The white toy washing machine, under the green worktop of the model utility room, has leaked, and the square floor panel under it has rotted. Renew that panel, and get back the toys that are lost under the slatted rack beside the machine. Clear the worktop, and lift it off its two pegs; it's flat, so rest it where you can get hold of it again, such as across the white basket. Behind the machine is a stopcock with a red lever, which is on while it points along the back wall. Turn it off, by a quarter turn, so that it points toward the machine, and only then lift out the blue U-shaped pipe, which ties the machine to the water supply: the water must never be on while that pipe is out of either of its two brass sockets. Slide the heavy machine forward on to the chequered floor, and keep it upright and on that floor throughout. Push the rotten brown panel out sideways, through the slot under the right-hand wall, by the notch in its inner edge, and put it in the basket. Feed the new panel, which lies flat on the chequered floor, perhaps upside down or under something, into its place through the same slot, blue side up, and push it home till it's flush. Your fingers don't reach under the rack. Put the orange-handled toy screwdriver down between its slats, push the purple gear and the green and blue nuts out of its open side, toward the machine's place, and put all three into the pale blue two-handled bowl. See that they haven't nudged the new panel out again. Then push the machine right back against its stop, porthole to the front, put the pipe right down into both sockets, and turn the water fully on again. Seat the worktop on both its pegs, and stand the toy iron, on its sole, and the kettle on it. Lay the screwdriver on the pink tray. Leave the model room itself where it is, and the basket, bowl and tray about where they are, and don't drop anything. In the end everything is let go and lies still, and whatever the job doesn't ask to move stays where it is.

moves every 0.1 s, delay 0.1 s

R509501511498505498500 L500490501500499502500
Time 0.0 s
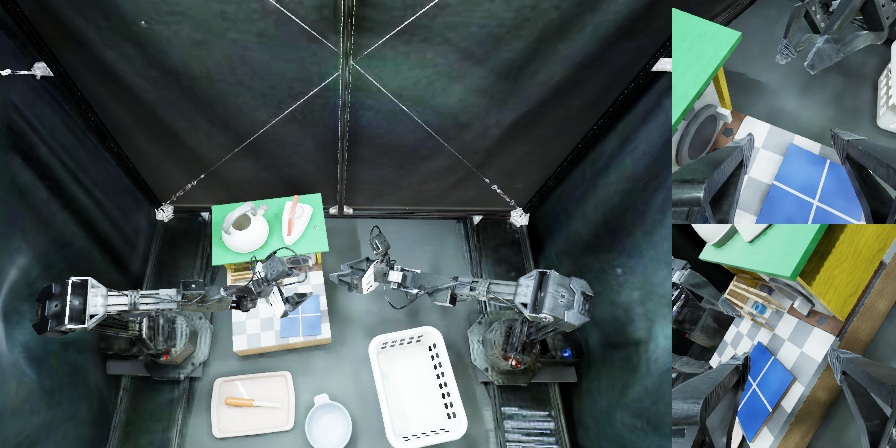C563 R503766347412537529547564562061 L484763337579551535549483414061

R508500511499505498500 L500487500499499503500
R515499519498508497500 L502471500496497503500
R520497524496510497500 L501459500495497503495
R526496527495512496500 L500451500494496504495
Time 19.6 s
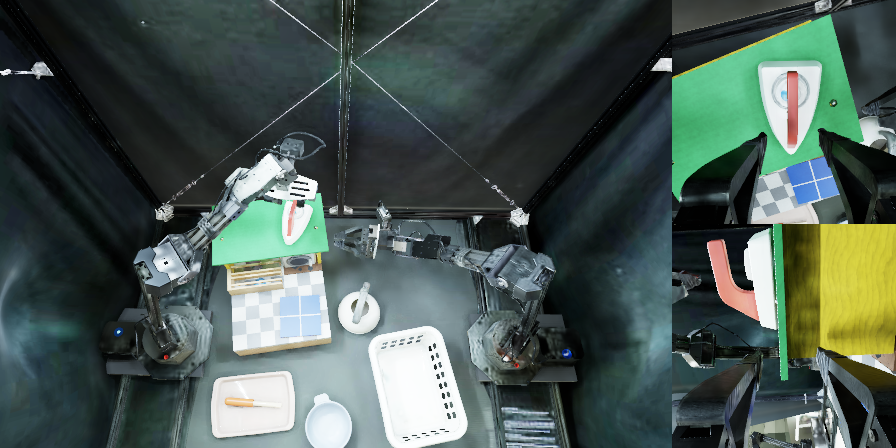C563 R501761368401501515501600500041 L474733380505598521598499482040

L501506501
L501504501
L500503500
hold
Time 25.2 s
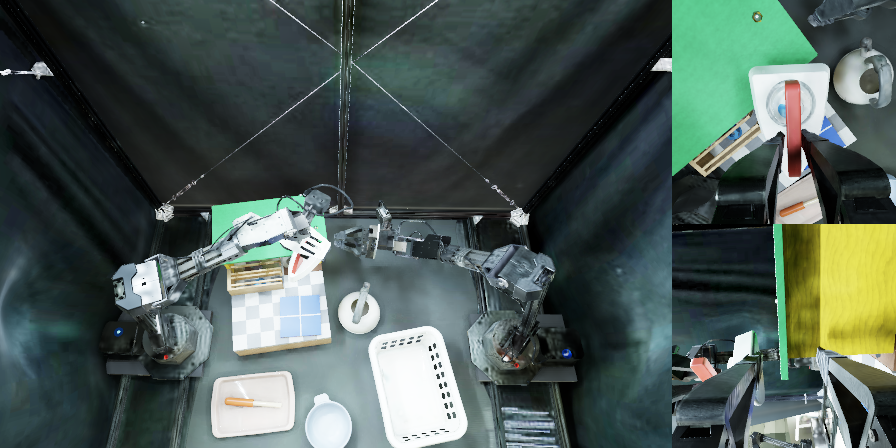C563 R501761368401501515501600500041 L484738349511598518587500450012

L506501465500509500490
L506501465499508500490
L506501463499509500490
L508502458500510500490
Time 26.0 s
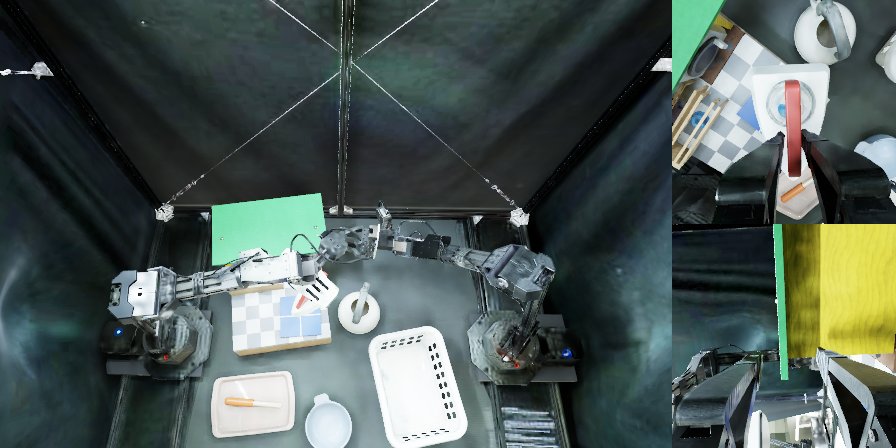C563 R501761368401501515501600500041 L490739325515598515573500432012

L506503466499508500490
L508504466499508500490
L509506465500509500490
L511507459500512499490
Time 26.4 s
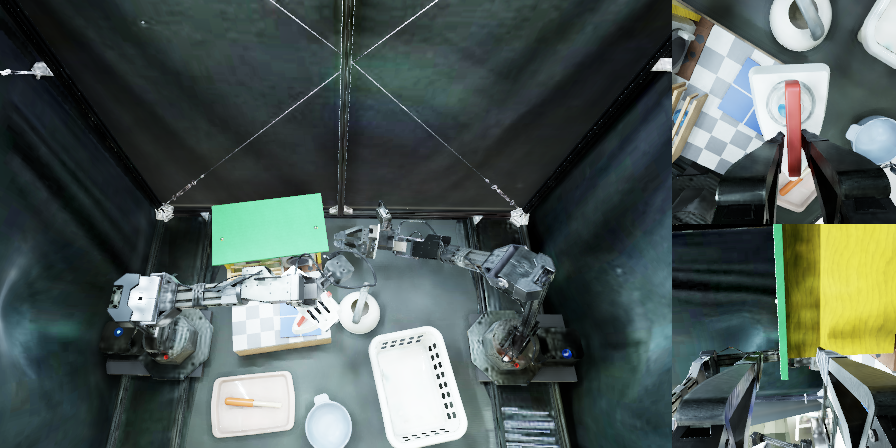C563 R501761368401501515501600500041 L492740313516598513565500424012

L509505466500510499490
L509511469499511499490
L509518470499512500490
L509524466500514500490
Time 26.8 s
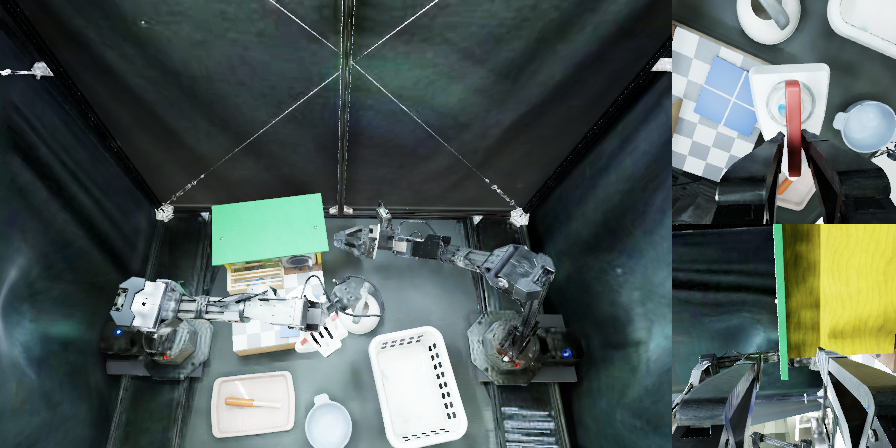C563 R501761368401501515501600500041 L496742302519598511555499417012

L504521472500511502490
L502527479500511502490
L501536484500512502490
L502544484500513501490
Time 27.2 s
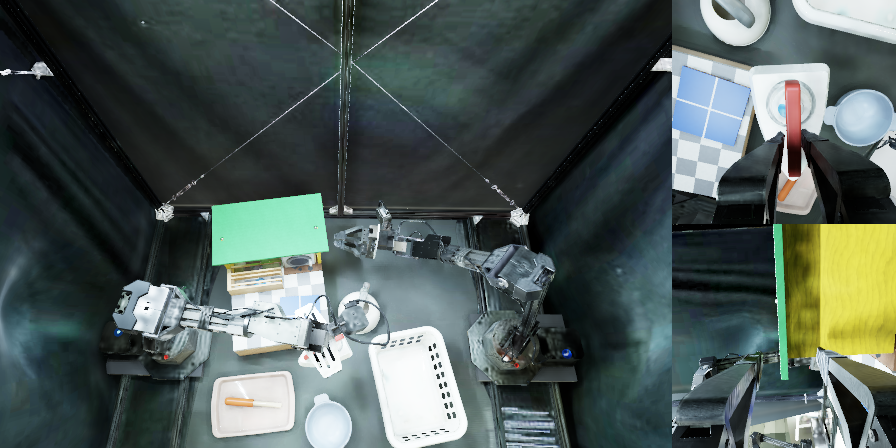C563 R501761368401501515501600500041 L498749294521597509542499409011

L500532486499510501490
L498533489499509501490
L497538494499510502490
L497545495500511502490
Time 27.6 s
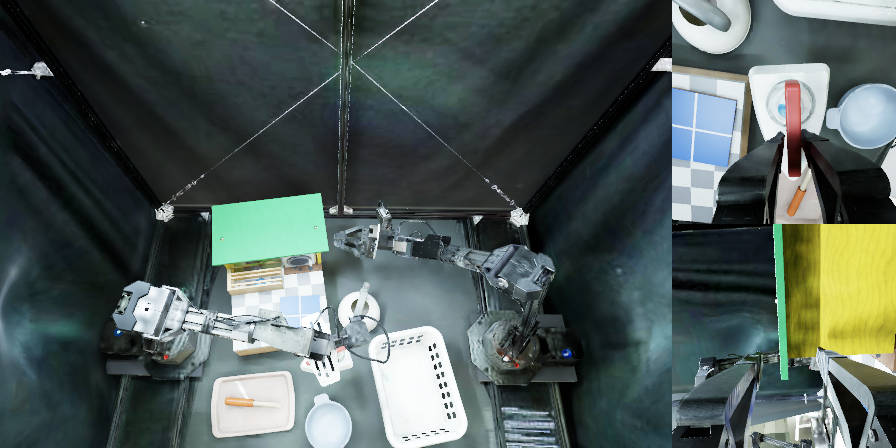C563 R501761368401501515501600500041 L499760291522597506531499405011

L497535496500508501490
L496536497500508501490
L497540498499509501490
L496547498499511502490
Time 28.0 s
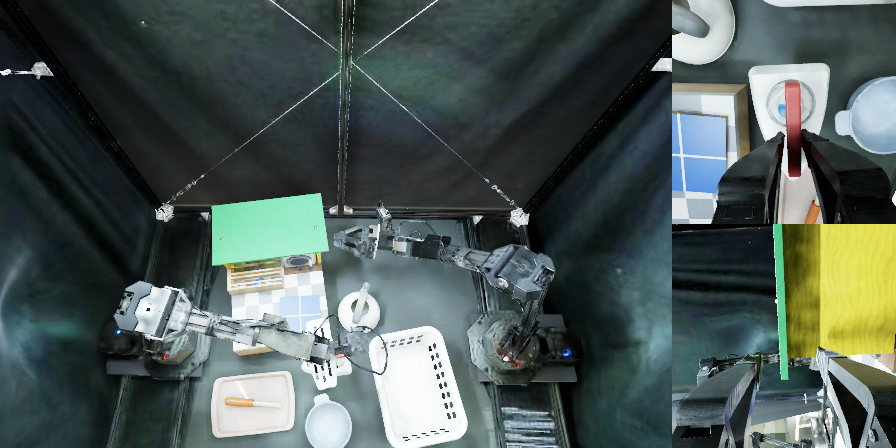C563 R501761368401501515501600500041 L499772290522597504519499402011

L496536499499507501490
L496535499500507501490
L497539500500509501490
L496544499499510502490
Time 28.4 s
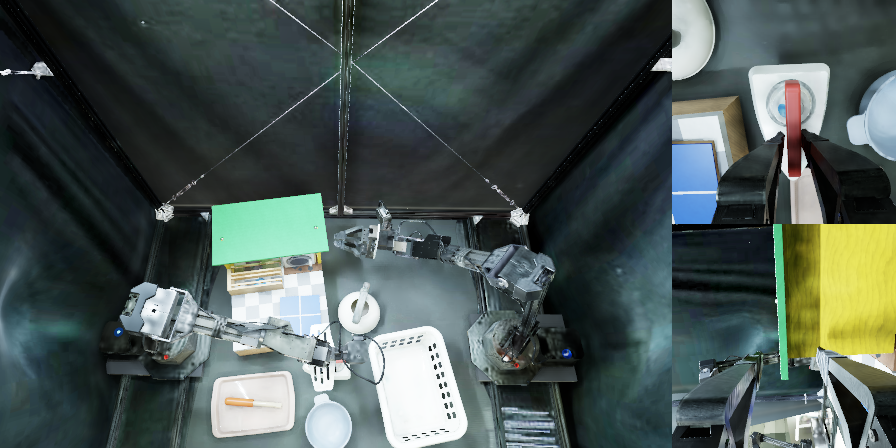C563 R501761368401501515501600500041 L499784290523597501507500400011

L495541499499506502490
L496534500499503501490
L495522499
L495512500
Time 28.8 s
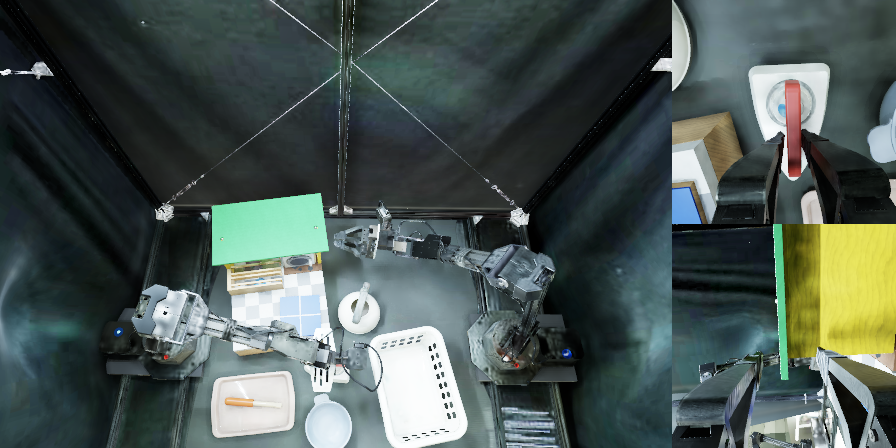C563 R501761368401501515501600500041 L500795290523597500499500400012

L494506500
L495506499
L496505499
L495505500
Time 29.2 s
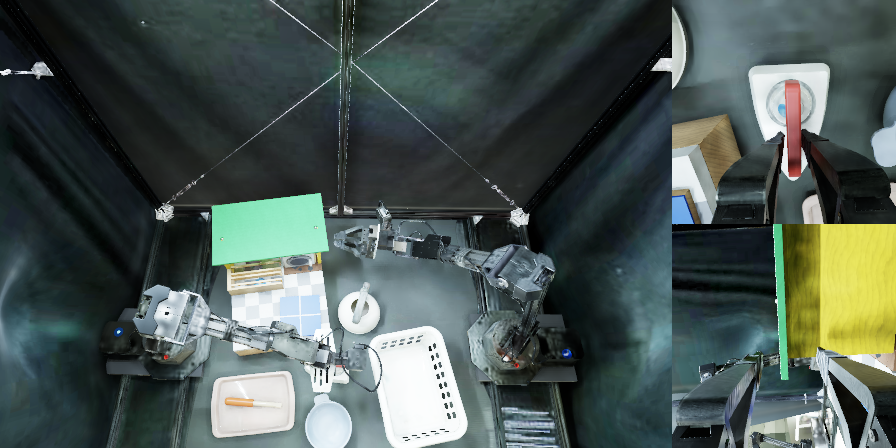C563 R501761368401501515501600500041 L499797290523597499499500400012

L496504500
L498502501
L499501500500499500525
L499501500500500500525
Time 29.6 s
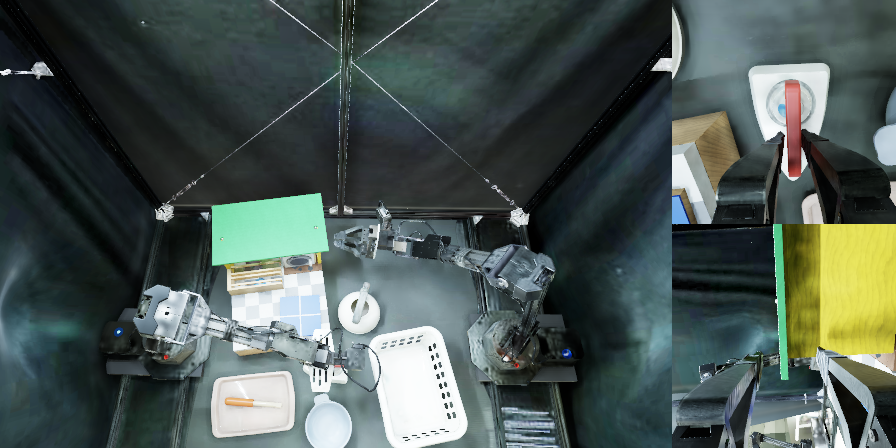C563 R501761368401501515501600500041 L498798290522598499499499400014

L499501499500500500519
hold
hold
hold
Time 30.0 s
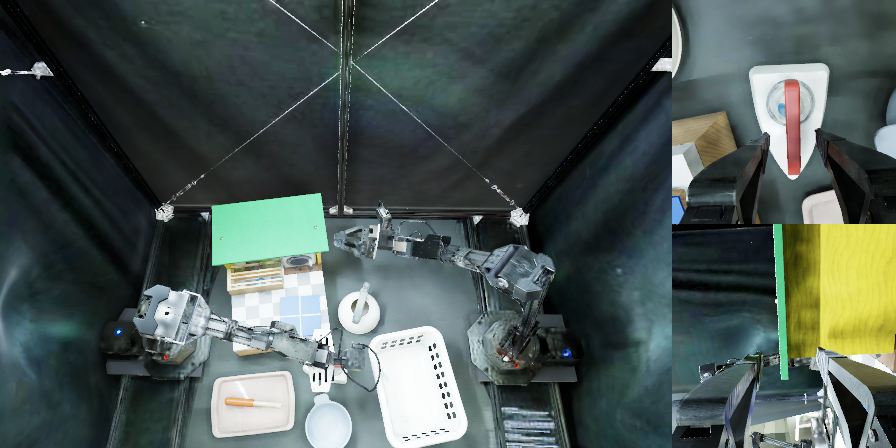C563 R501761368401501515501600500041 L498798290522598499499499400035

hold
L500488499
L500477500
L501468500
L505460500
L506469499
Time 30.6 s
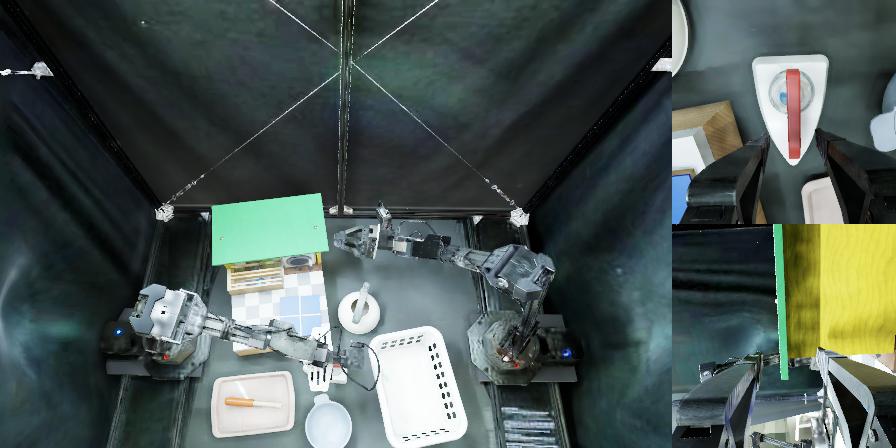C563 R501760368401501515501600500041 L497793290519598500500500400035

L506480499
L505488499
L505490500
L505490500
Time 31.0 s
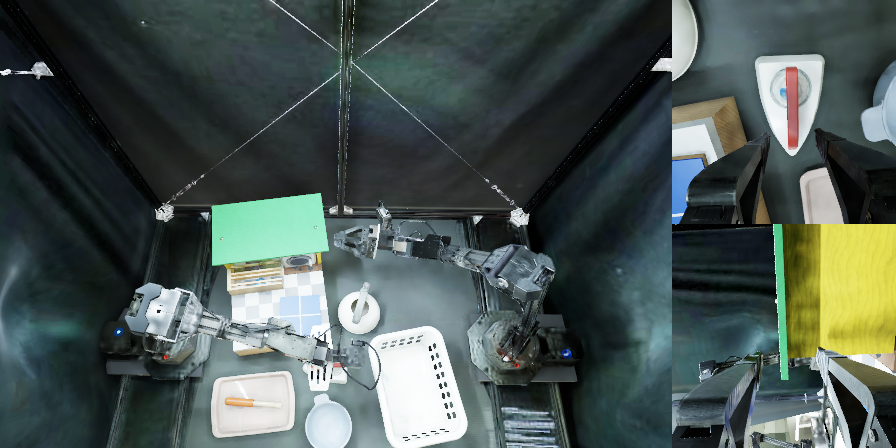C563 R501760368401501515501600500041 L497789290519598500500500400035

L504492499
L502496499
L502498500
hold
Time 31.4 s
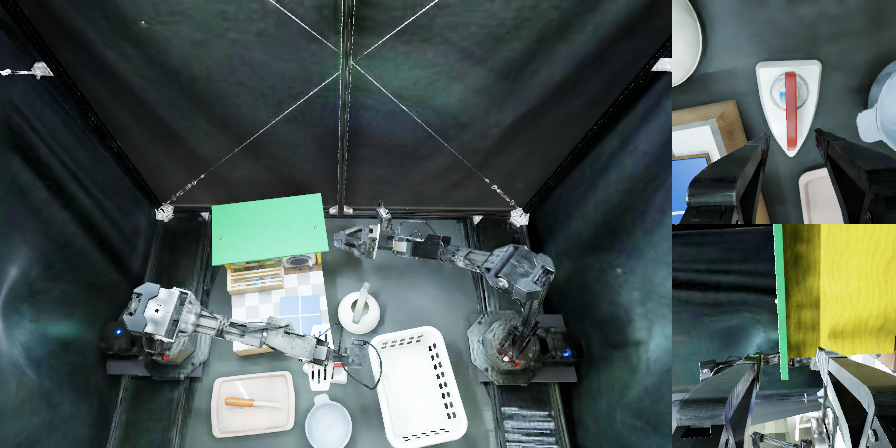C563 R501760368401501515501600500041 L498787290521598499500499400035

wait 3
L499495512500499502500
L499489523500499504500
L499485535500498507500
L498484540500496507500
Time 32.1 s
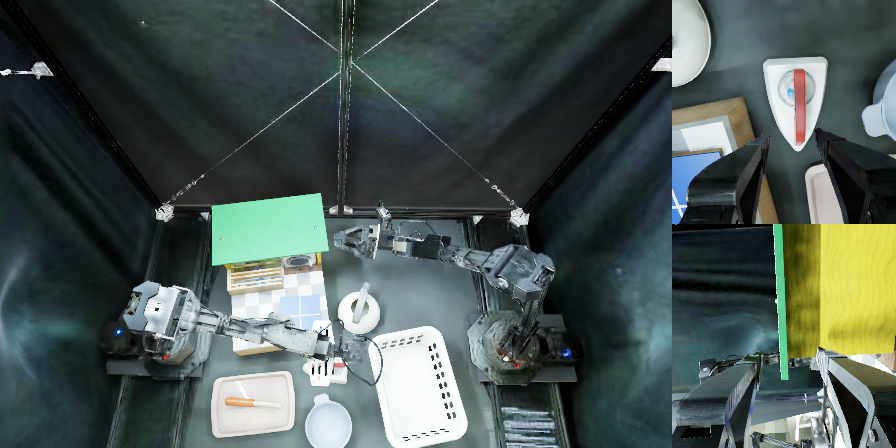C563 R501760368401501515501600500041 L498785294518598499499499400035

L498485538500496507500
L497488537500497508500
L498489537499497509500
L497491538499497509500
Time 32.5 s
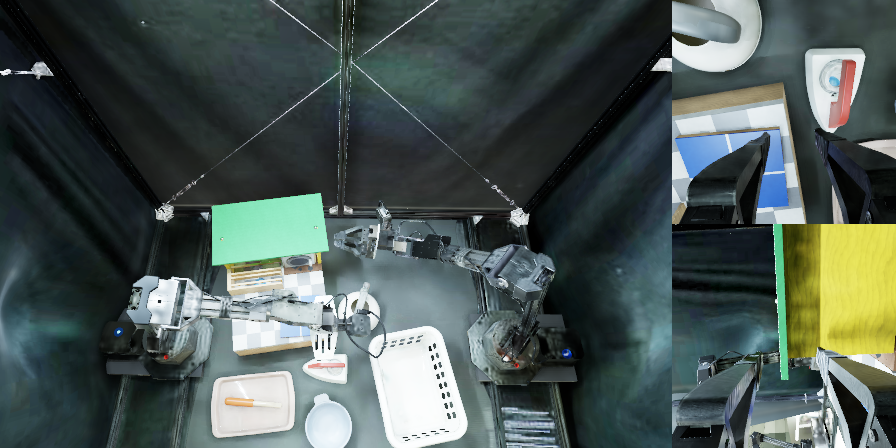C563 R501760368401501515501600500041 L497777307512599500502500400035

L497493537499497509505
L497494533500498508505
L498495528500498507500
L498498522500498507500
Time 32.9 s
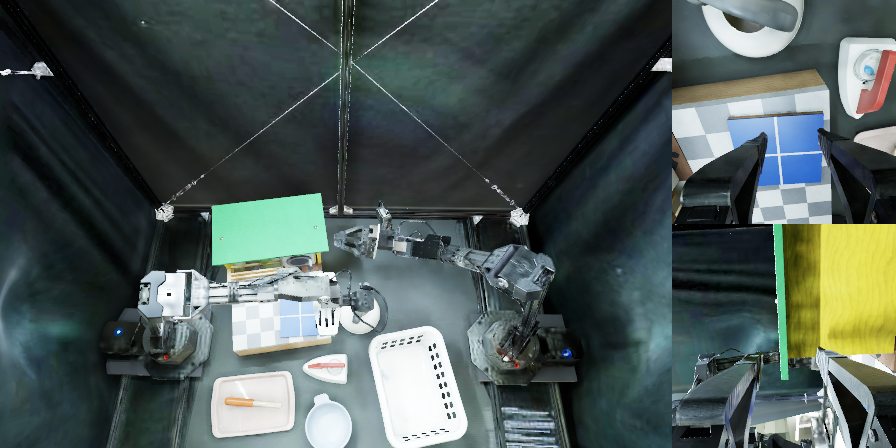C563 R501760368401501515501600500041 L497772320504600500505499400039

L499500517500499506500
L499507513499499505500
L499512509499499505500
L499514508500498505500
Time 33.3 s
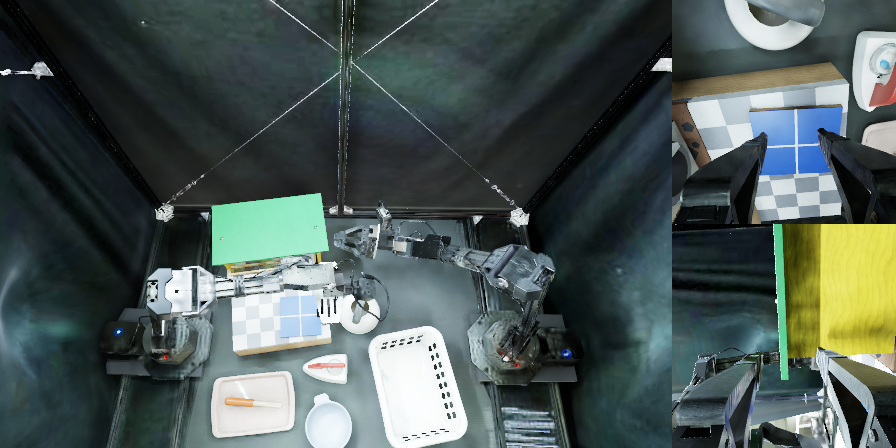C563 R501760368401501515501600500041 L496771325499600499507499400040

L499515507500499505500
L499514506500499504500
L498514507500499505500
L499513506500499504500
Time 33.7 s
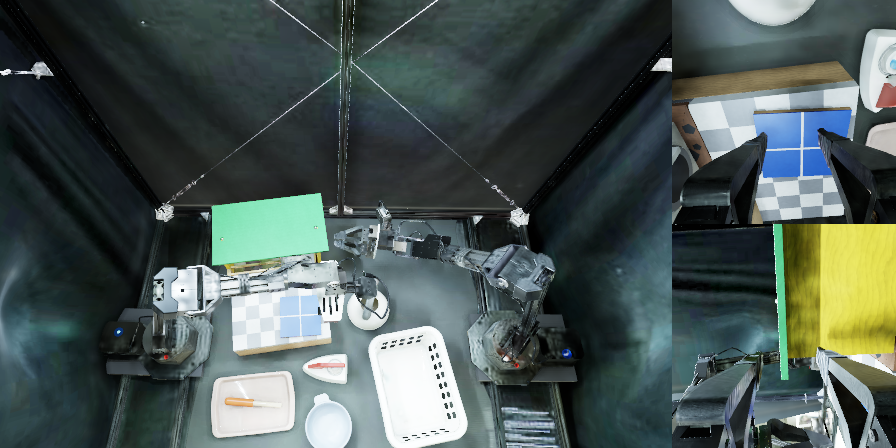C563 R501760368401501515501600500041 L496773327496600499508499400040

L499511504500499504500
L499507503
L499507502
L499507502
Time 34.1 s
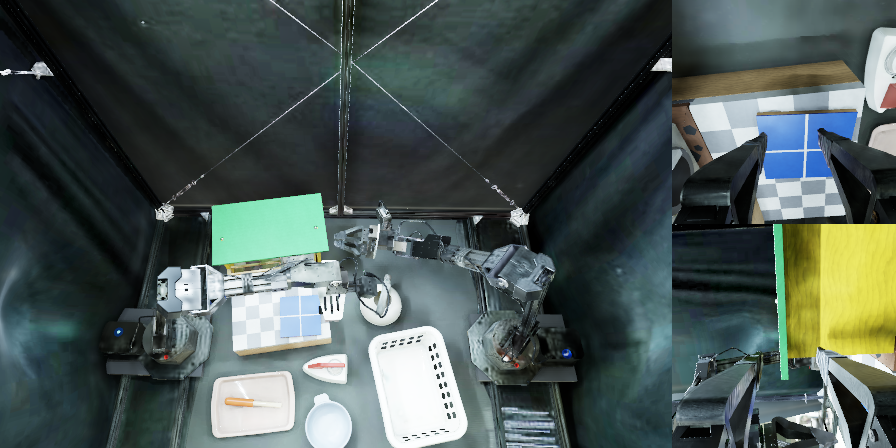C563 R501760368401501515501600500041 L496775327494600499508500400040

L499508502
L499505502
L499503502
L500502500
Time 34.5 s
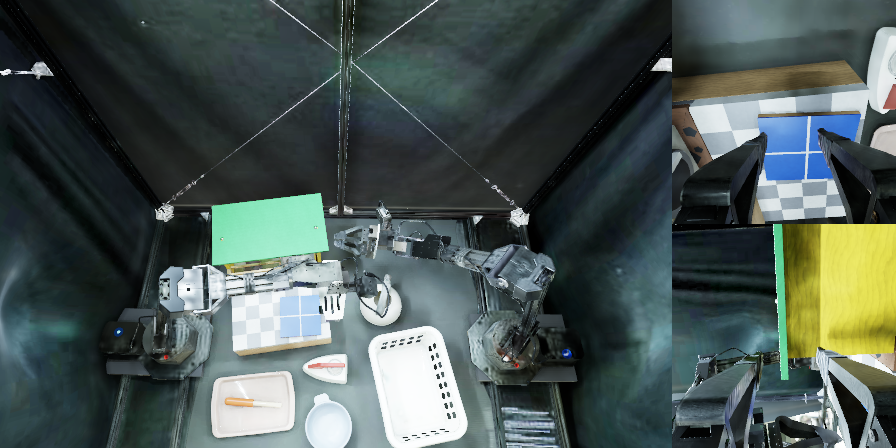C563 R501760368401501515501600500041 L496776328492600499508500400040

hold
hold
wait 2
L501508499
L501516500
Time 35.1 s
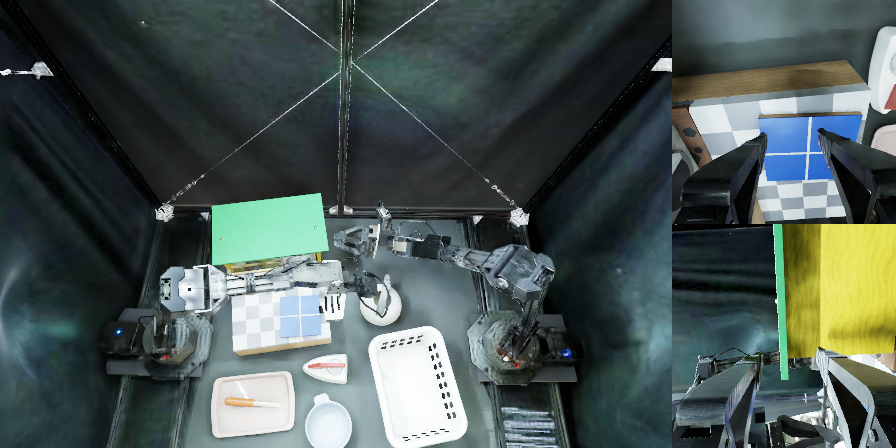C563 R501760368401501515501600500041 L496776328492600499508500400040

L500524500
L498527498
L496527499
L496526498
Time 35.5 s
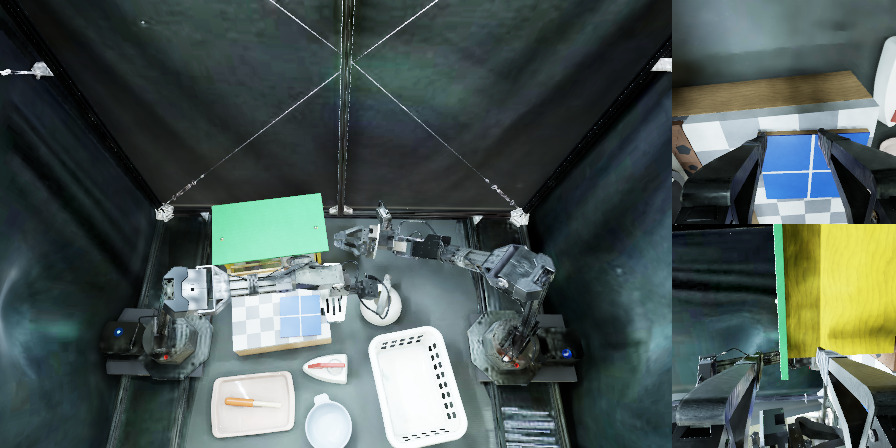C563 R501760368401501515501600500041 L497783328493600499508500400040

L496518499
L496511499
L495506498
L495505499
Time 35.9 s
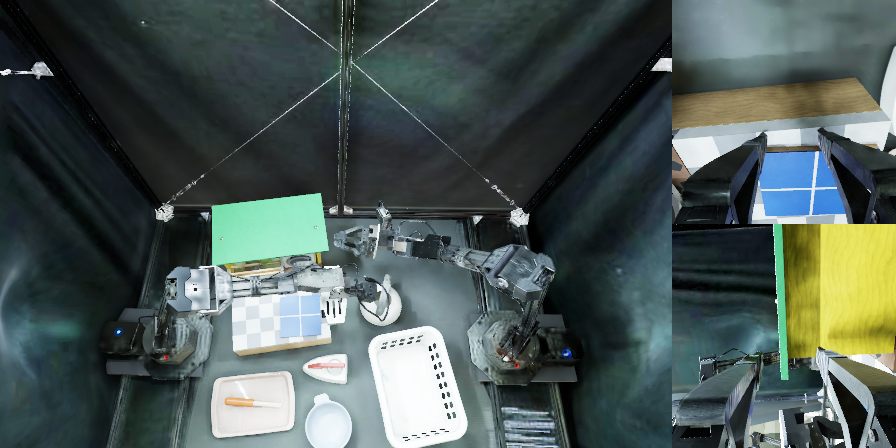C563 R501760368401501515501600500041 L498787328493600499508500400040

L495504499
L496504498
L497503499
L498502500
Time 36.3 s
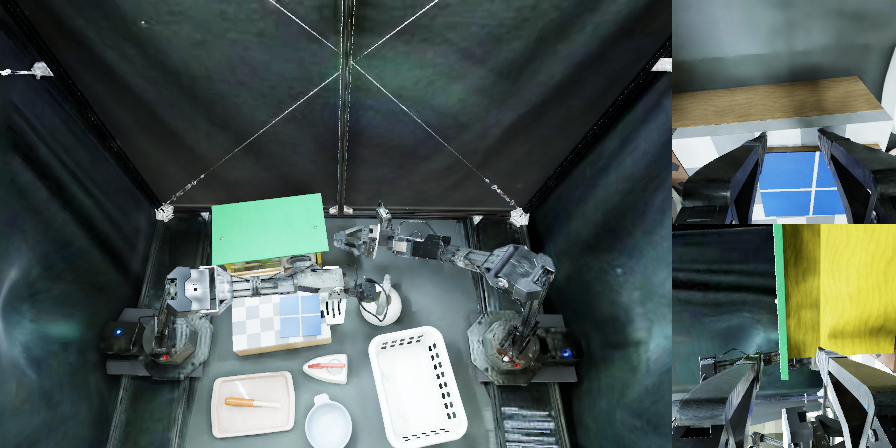C563 R501760368401501515501600500041 L497788328492600499508500400040

L493501499
L488500498
L482498494
L479499491500499500500
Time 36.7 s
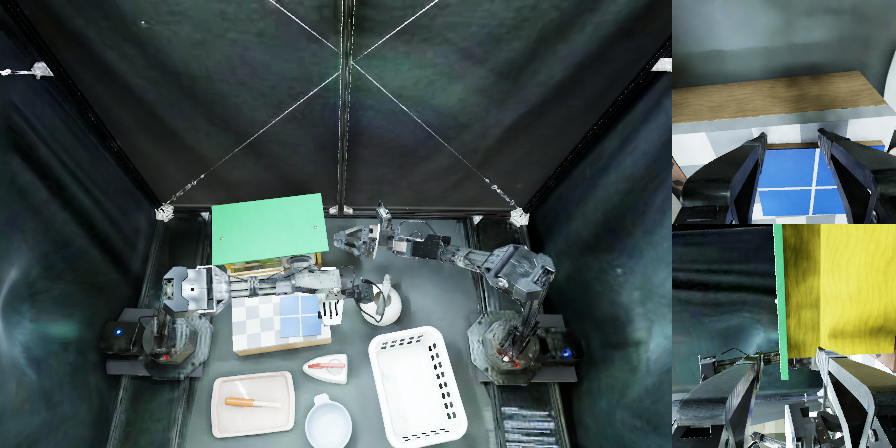C563 R501760368401501515501600500041 L494789328492600499509500400040

L478498489
L478498487
L479498486500499500500
L479498485
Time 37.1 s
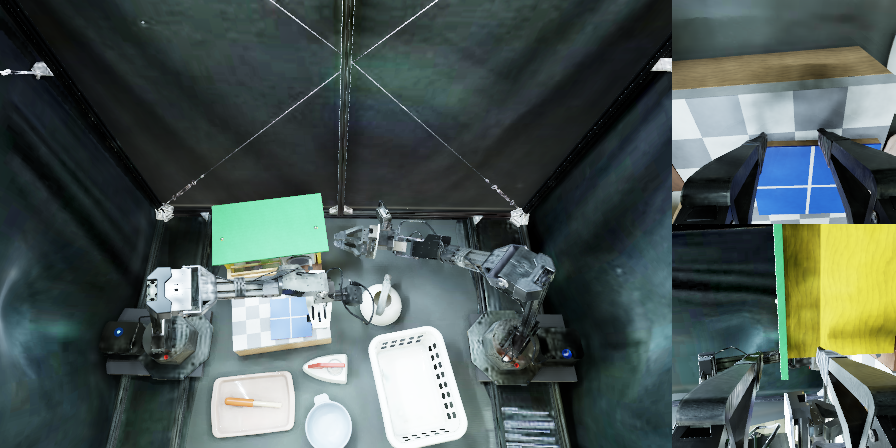C563 R501760368401501515501600500041 L487789325492600499511500401040

L478498486
L478499485500500500500
L479498485
L478499486500499499500
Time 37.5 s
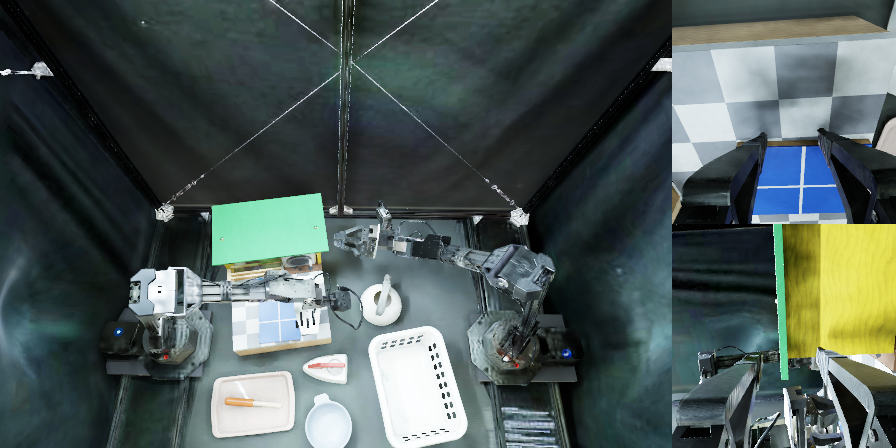C563 R501760368401501515501600500041 L479789321492600499513500401040

L478498487
L479499487499499500500
L479498486
L479499487500499500500
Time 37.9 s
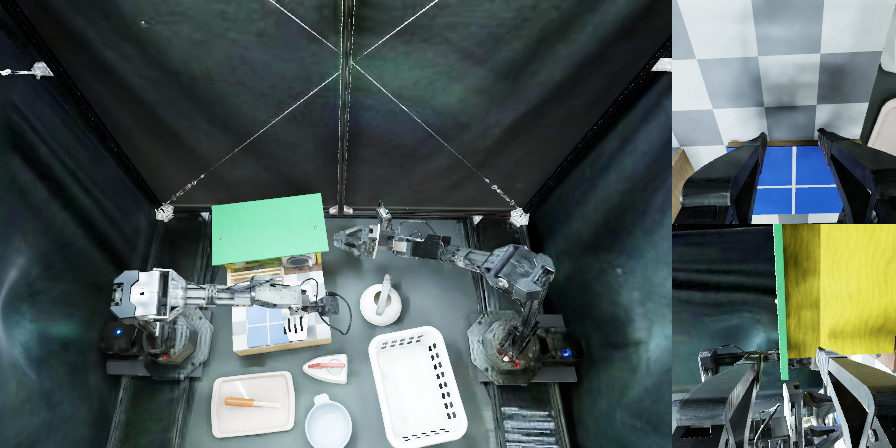C563 R501760368401501515501600500041 L472789317492600499514500401040

L487498490
L494498494
L498499498
L499499498
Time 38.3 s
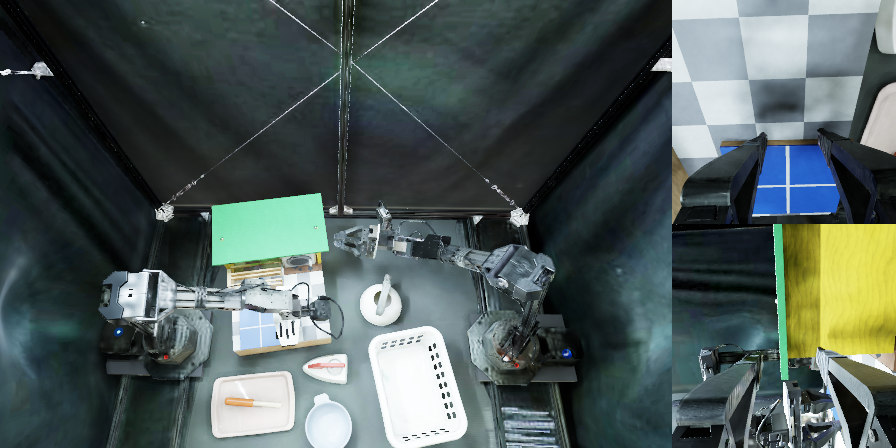C563 R501760368401501515501600500041 L467789315492600499515500401040

L499499498
L499500498
L501487500500498498500
L501474502501496497500
L497467506503491493492
L494466508505486489492
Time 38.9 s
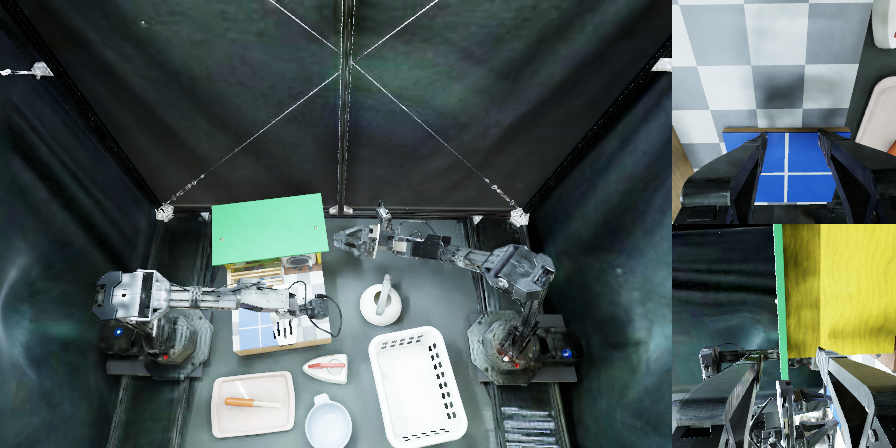C563 R501760368401501515501600500041 L466784315494600499519501402038

L489468510506483488489
L486471511507483488493
L485473512507483489489
L485474512507484489492
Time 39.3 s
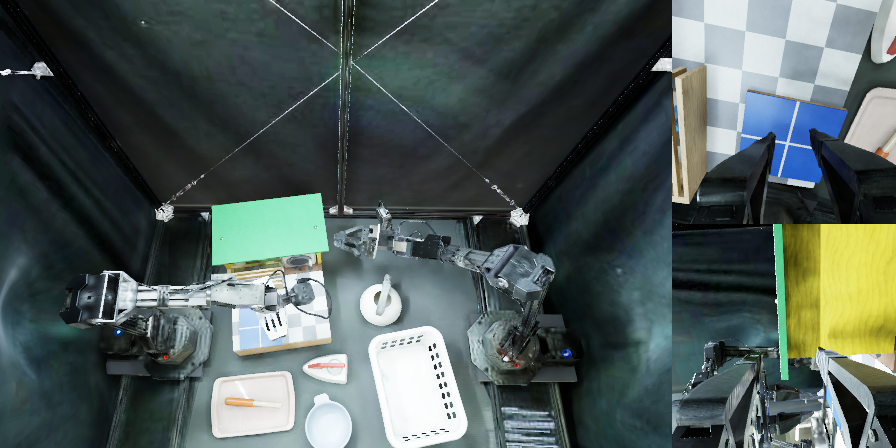C563 R501760368401501515501600500041 L463774317506600505536503407026

L485474512507484489490
L484475511507484489493
L485474510507483490492
L485474510507484490495
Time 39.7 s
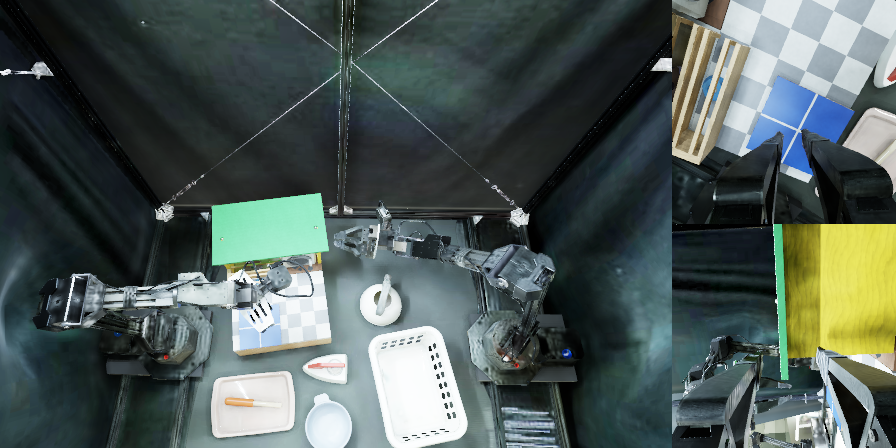C563 R501760368401501515501600500041 L457762321520596517559502419012

L486475510507485490490
L485477511507485491493
L491486507505491495500
L497496504503497500500
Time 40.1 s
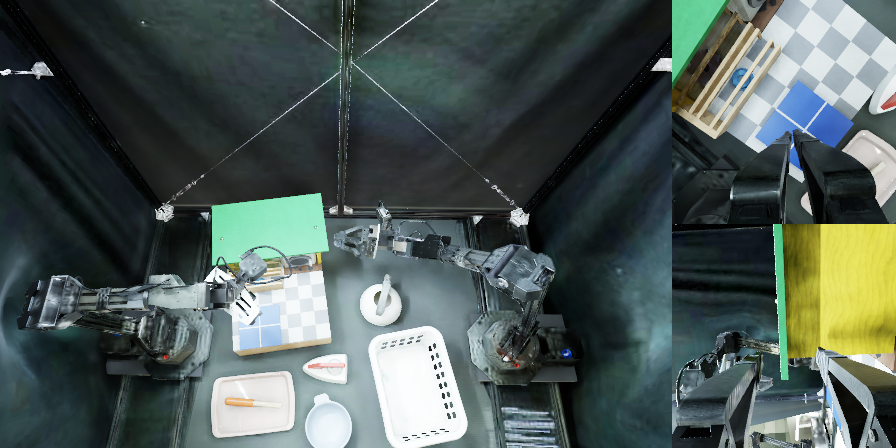C563 R501760368401501515501600500041 L451753324529592528574497433000

L501501503
L502503503
L503503502
L502503502
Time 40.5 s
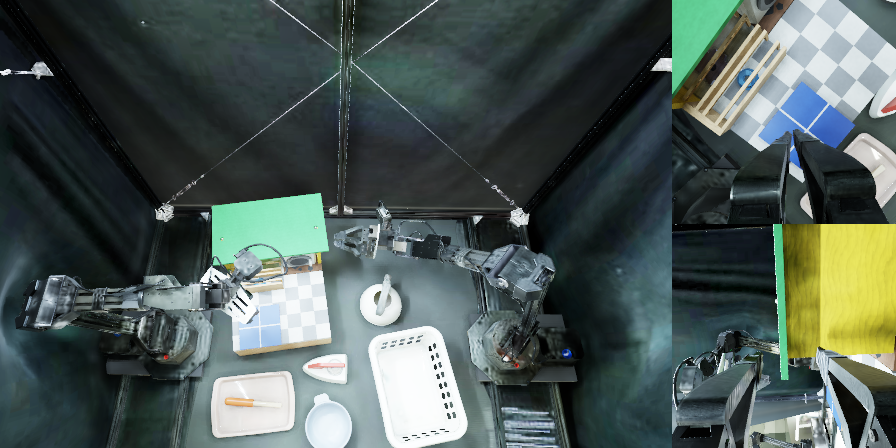C563 R501760368401501515501600500041 L450752325529591530575498434000

L502502502
hold
hold
hold
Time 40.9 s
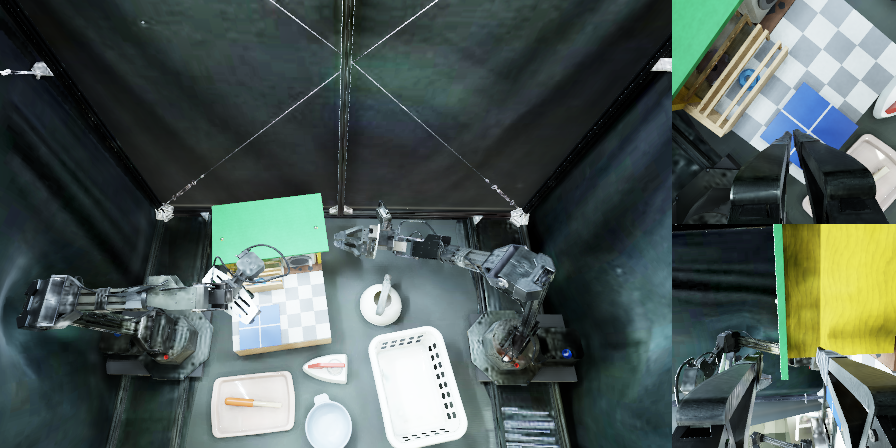C563 R501760368401501515501600500041 L451753325527591530575499434000

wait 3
R491498502
R481493504501500502500
R472494505
R470499504
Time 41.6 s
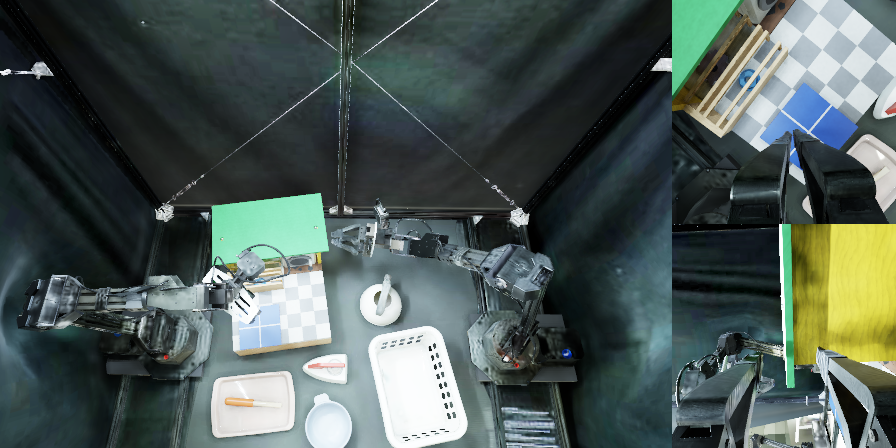C563 R498759369401500515500600501041 L451753325527591530575499434000

R478500503
R488500502
R495500502
R497501502
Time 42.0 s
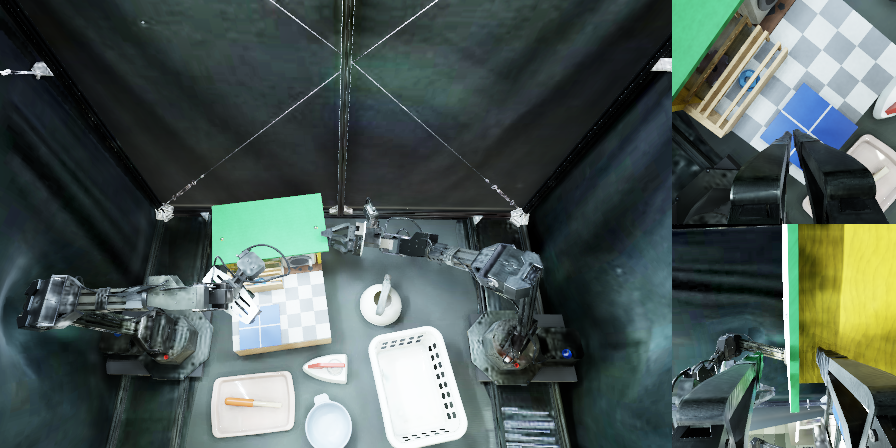C563 R492759369401500515500600501041 L451753325527591530575499434000

R497501502
R498502501
R499500500
hold
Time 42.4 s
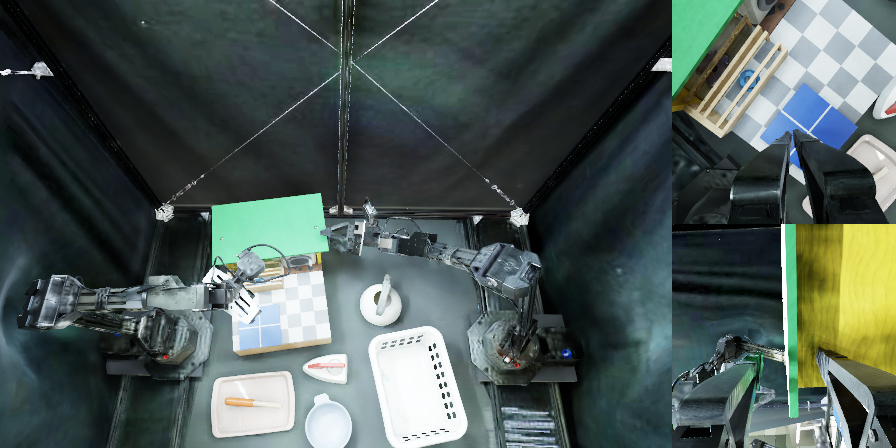C563 R492759370401500515500600501041 L451753325527591530575499434000

hold
R499500499501500500460
R500500500500501499460
R500500499501500500474
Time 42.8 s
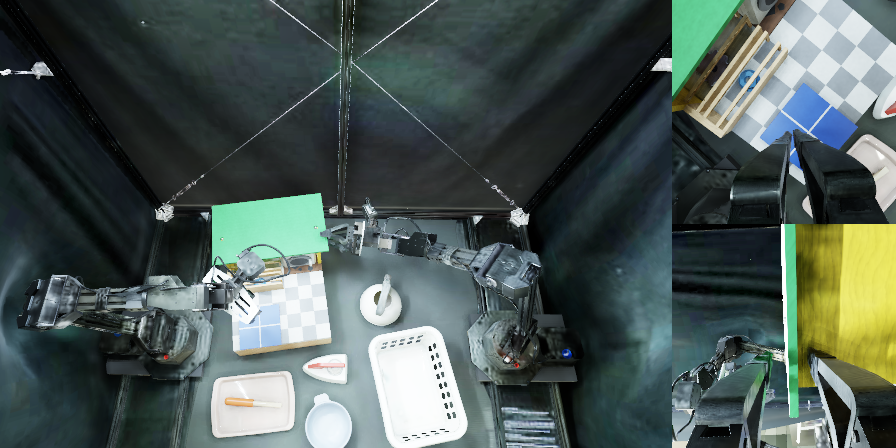C563 R492759370401500515500600500017 L451753325527591530575499434000

R500499499501500500494
R501499500501500500495
R501499500501500500494
R501492501
R501485501
R501475499
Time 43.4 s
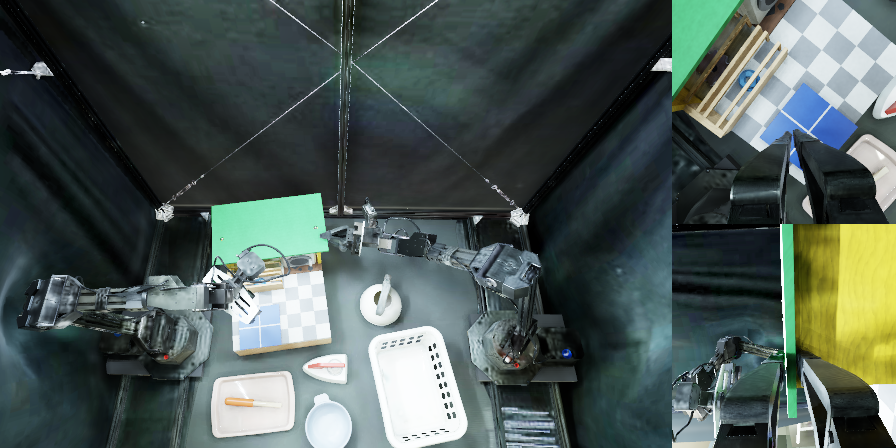C563 R491759370401500515500600500007 L451753325527591530575499434000

R501467500
R501471501
R501479500
R501487500
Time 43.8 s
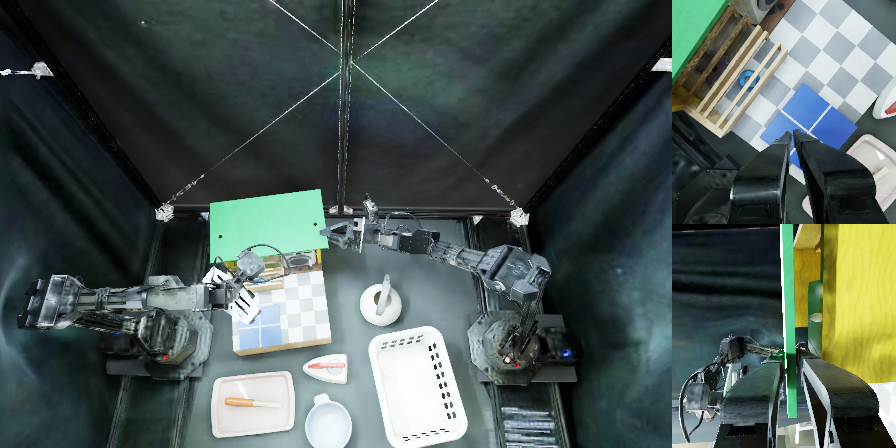C563 R491753369401502515502600501007 L451753325527591530575499434000

R501488500
R501489501
R500488501
R501491501
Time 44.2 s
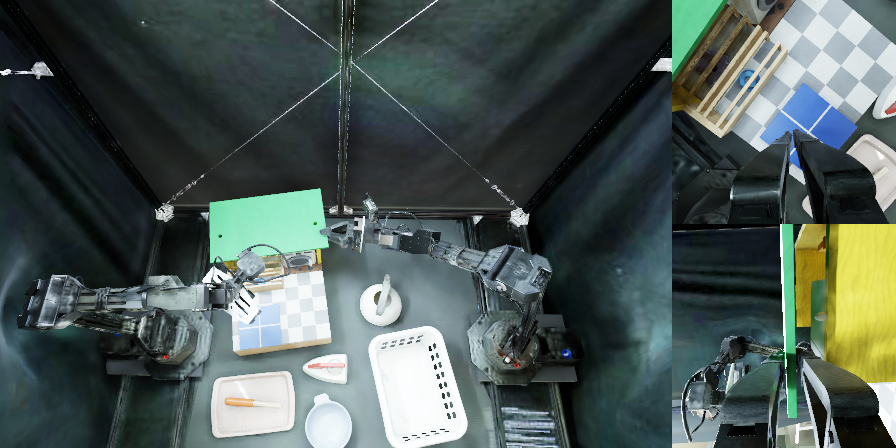C563 R492752369401501515501600501007 L451753325527591530575499434000

R501495501
R500497500
hold
hold
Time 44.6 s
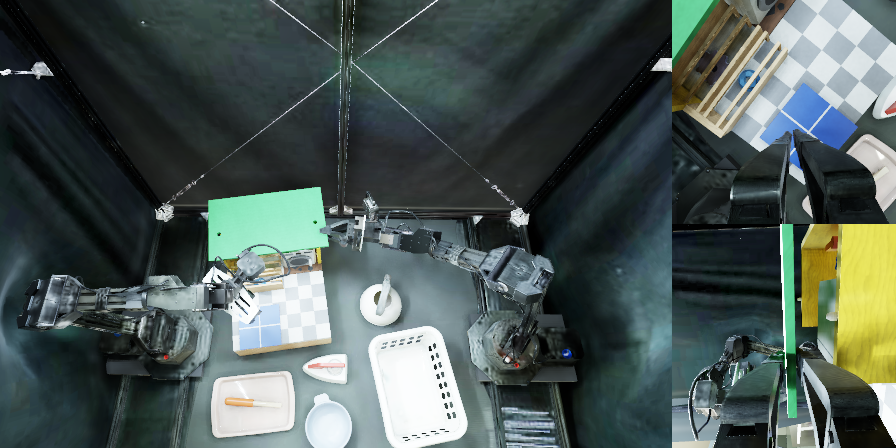C563 R492750369401500515500600501007 L451753325527591530575499434000

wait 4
R514499499500498500494
R527500497500496500494
R539502497499495499494
R544507498499494498494
R544507495499493499494
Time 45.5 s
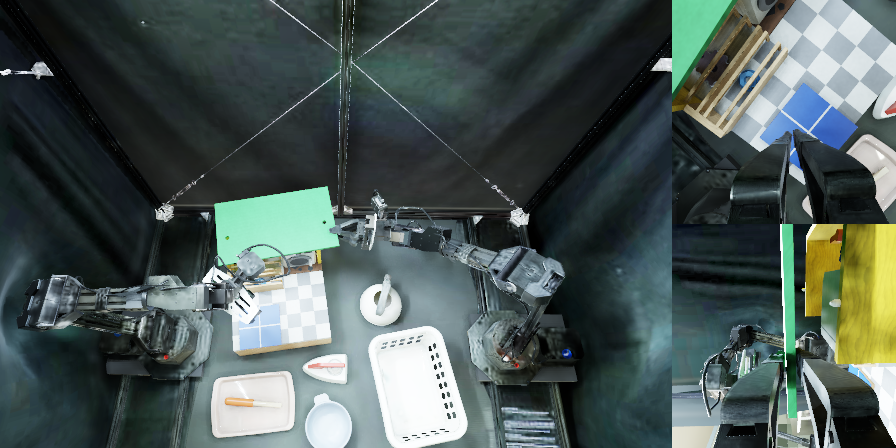C563 R498748368401499511499600502007 L451753325527591530575499434000

R545507494499494499494
R544508493499494498494
R544508494498493498494
R530509496498495498494
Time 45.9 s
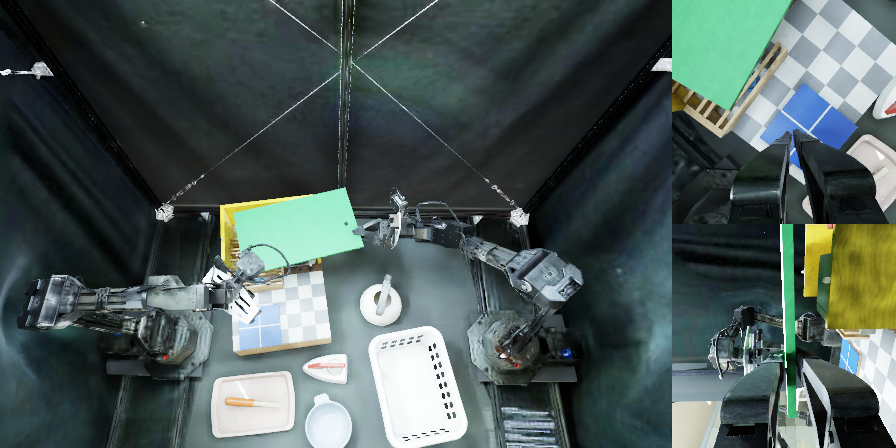C563 R515747366400499502499600503007 L451753325527591530575499434000

R530510494498494499494
R534512491498492498494
R541510490498490499494
R530510496497494499494
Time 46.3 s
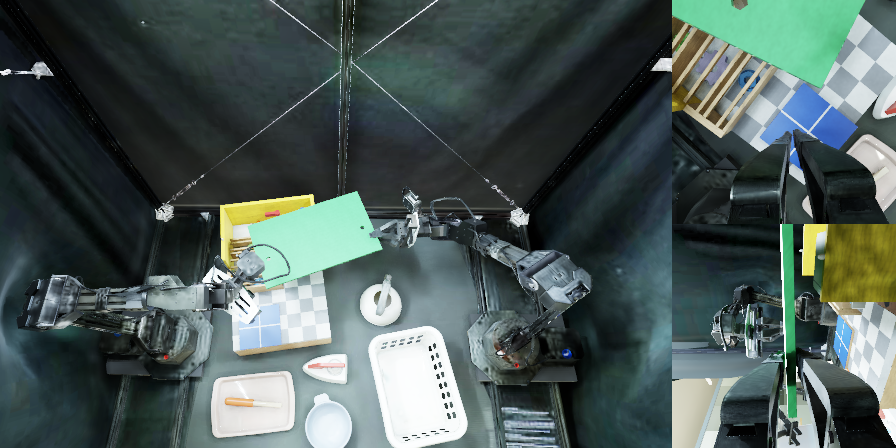C563 R526748364400499492499600503007 L451753325527591530575499434000

R529512493497491498494
R533514487497486498494
R532512489497487499494
R533514490496486499494
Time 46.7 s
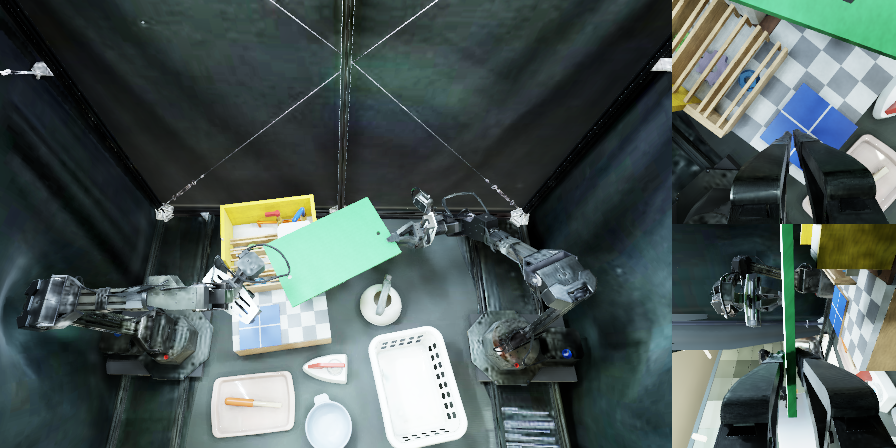C563 R537748361402499479499600504007 L451753325527591530575499434000

R532517488496482498494
R533518487497479498494 L501500512500495499500
R532518486497479499494 L502499524501491499500
R528517487497481499494 L502499537501486499500
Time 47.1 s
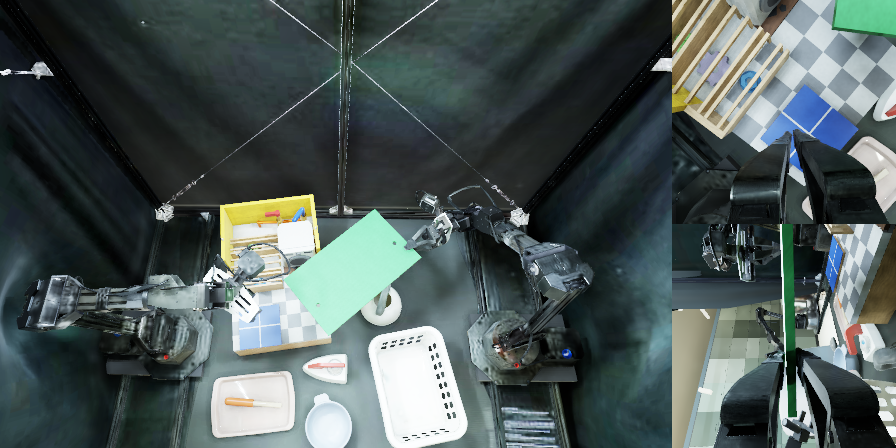C563 R548751355409501458499600504007 L451753327527591531577499436000

R525516488497482500494 L504498542502485499500
R520513491497486500494 L504498537501486499500
R518513491497486500494 L503498536501487499500
R518514491497486499494 L504498538502486499500
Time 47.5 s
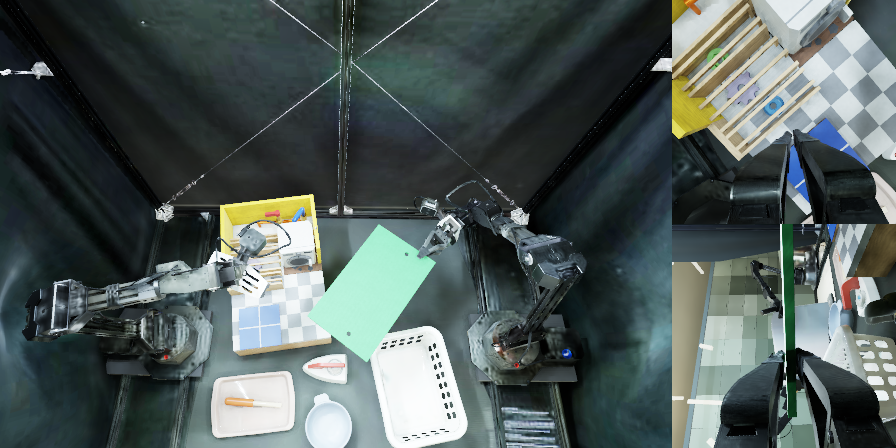C563 R556754350421501439499600504007 L452753340521591536587500450000

R516513491496487499494 L503498536502486499500
R514514490496486500494 L503498537502486499500
R513514490497485500494 L504497539501485499500
R510513490497486500494 L503497535501486499500
